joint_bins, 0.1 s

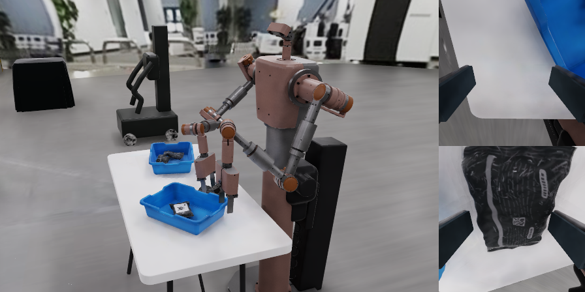R joints 148 -108 -137 -48 41 98 96, 408 62 33, -8 15 -99, -72 -69 -5, 78. L joints -115 -84 103 -110 -13 131 -19, 458 416 135, 3 0 -100, 1 -100 0, 78. Camera 943 1677 868, -32 -88 -34, -94 34 0

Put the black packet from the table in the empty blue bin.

128 128 127 129 129 126 128 255 128 128 128 128 128 128 128 252
